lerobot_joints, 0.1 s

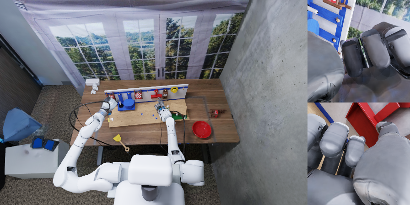R joints -41 13 -7 -91 63 -28 -58, 700 -49 137, 86 51 1, 1 -2 100, 30, tips -56 -138 243, -53 -177 243, -21 -128 155, -1 -126 152, 16 -134 143. L joints 79 60 -28 -129 60 -17 -29, 535 317 289, 51 42 -75, 85 -33 40, 91, tips -86 121 215, -87 229 213, -33 154 119, -11 157 116, 4 170 108. Camera -157 -15 1381, 55 0 -83, 1 -100 0
{"right_j1.pos": -40.6, "right_j2.pos": 13.4, "right_j3.pos": -7.2, "right_j4.pos": -90.8, "right_j5.pos": 63.2, "right_j6.pos": -27.8, "right_j7.pos": -57.7, "right_grip.pos": 31, "right_thumb_x.pos": -55.9, "right_thumb_y.pos": -138.4, "right_thumb_z.pos": 242.6, "right_index_x.pos": -53.4, "right_index_y.pos": -176.6, "right_index_z.pos": 243.4, "right_middle_x.pos": -20.8, "right_middle_y.pos": -128.1, "right_middle_z.pos": 154.8, "right_ring_x.pos": -0.7, "right_ring_y.pos": -126.3, "right_ring_z.pos": 151.7, "right_little_x.pos": 15.8, "right_little_y.pos": -133.6, "right_little_z.pos": 143.1, "left_j1.pos": 78.7, "left_j2.pos": 60.2, "left_j3.pos": -28.3, "left_j4.pos": -129.1, "left_j5.pos": 60.2, "left_j6.pos": -17.4, "left_j7.pos": -29.2, "left_grip.pos": 97, "left_thumb_x.pos": -85.6, "left_thumb_y.pos": 120.8, "left_thumb_z.pos": 214.9, "left_index_x.pos": -87.2, "left_index_y.pos": 228.6, "left_index_z.pos": 212.8, "left_middle_x.pos": -33.3, "left_middle_y.pos": 154.2, "left_middle_z.pos": 119.0, "left_ring_x.pos": -11.1, "left_ring_y.pos": 157.0, "left_ring_z.pos": 116.4, "left_little_x.pos": 4.3, "left_little_y.pos": 169.8, "left_little_z.pos": 107.6}

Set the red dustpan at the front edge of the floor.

{"right_j1.pos": -40.2, "right_j2.pos": 12.5, "right_j3.pos": -8.1, "right_j4.pos": -90.4, "right_j5.pos": 64.8, "right_j6.pos": -26.5, "right_j7.pos": -58.3, "right_grip.pos": 31, "right_thumb_x.pos": -55.9, "right_thumb_y.pos": -138.4, "right_thumb_z.pos": 242.6, "right_index_x.pos": -53.4, "right_index_y.pos": -176.6, "right_index_z.pos": 243.4, "right_middle_x.pos": -20.8, "right_middle_y.pos": -128.2, "right_middle_z.pos": 154.7, "right_ring_x.pos": -0.7, "right_ring_y.pos": -126.2, "right_ring_z.pos": 151.8, "right_little_x.pos": 15.8, "right_little_y.pos": -133.6, "right_little_z.pos": 143.1, "left_j1.pos": 86.4, "left_j2.pos": 52.3, "left_j3.pos": -35.4, "left_j4.pos": -129.3, "left_j5.pos": 68.3, "left_j6.pos": -20.4, "left_j7.pos": -19.0, "left_grip.pos": 100, "left_thumb_x.pos": -85.5, "left_thumb_y.pos": 121.0, "left_thumb_z.pos": 214.9, "left_index_x.pos": -86.8, "left_index_y.pos": 227.8, "left_index_z.pos": 213.0, "left_middle_x.pos": -33.3, "left_middle_y.pos": 154.1, "left_middle_z.pos": 119.1, "left_ring_x.pos": -11.1, "left_ring_y.pos": 157.0, "left_ring_z.pos": 116.4, "left_little_x.pos": 4.3, "left_little_y.pos": 169.8, "left_little_z.pos": 107.6}
